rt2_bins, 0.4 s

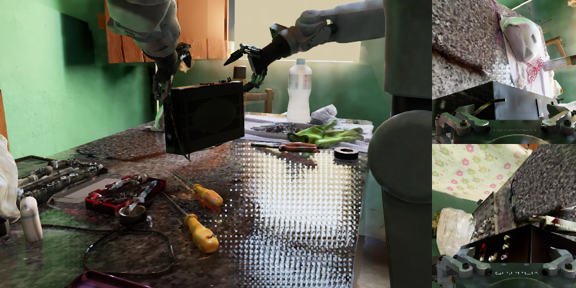R 538 -114 207, 46 74 -50, 7 -59 -81, 102. L 533 86 208, 42 -73 -53, -2 -60 80, 102. Camera -121 749 304, 61 -75 -25, -77 -63 0

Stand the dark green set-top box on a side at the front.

0 83 132 128 126 125 143 1 81 133 127 130 126 116 0
